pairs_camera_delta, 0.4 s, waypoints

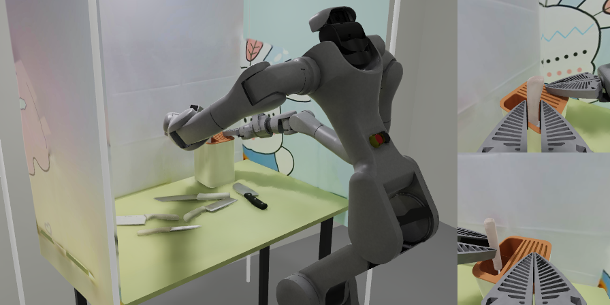R -14 -80 2282, -73 10 67, 63 -27 73, 0. L -85 -74 2223, 30 7 95, 94 16 -31, 24. Base. Camera 917, 0 -94 -34

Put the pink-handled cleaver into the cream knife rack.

R: position x=+2 y=+7 z=+1 rotation rx=-0.7 ry=+0.2 rz=-0.6 | L: position x=+1 y=-2 z=+0 rotation rx=+0.1 ry=+0.2 rz=+0.1 grip=+25 | base forward=+0 left=+0 turn_left=+0.0
